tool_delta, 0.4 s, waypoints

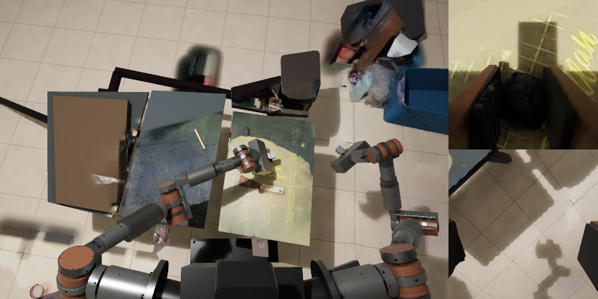R 487 1227 377, 0 96 27, 76 -17 62, 72. L 197 1328 397, 52 85 11, 21 0 -98, 22. Camera 1346, -1 95 32, 100 1 0

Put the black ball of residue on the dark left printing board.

R500500500 L511501485500500500478
